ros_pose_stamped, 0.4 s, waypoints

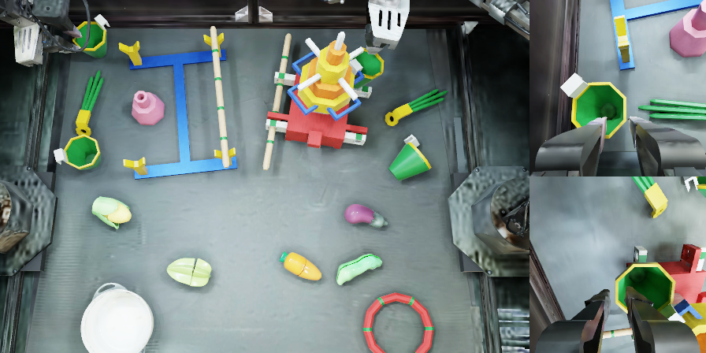R 304 -217 128, -15 12 -98, -97 16 16, 13. L 337 342 79, 10 -50 -86, -99 2 -13, 20. Camera -151 -21 908, 26 0 -97, 0 -100 0
right_pose: {position: {x: 0.3041, y: -0.2170, z: 0.1280}, orientation: {x: 0.642, y: -0.761, z: -0.093, w: 0.018}}
right_gripper: {position: 0.0130}
left_pose: {position: {x: 0.3372, y: 0.3422, z: 0.0790}, orientation: {x: 0.664, y: -0.699, z: 0.224, w: 0.141}}
left_gripper: {position: 0.0199}

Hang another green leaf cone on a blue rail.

right_pose: {position: {x: 0.3073, y: -0.2148, z: 0.1515}, orientation: {x: 0.648, y: -0.756, z: -0.096, w: 0.008}}
right_gripper: {position: 0.0122}
left_pose: {position: {x: 0.3360, y: 0.3294, z: 0.0595}, orientation: {x: 0.662, y: -0.701, z: 0.222, w: 0.144}}
left_gripper: {position: 0.0206}
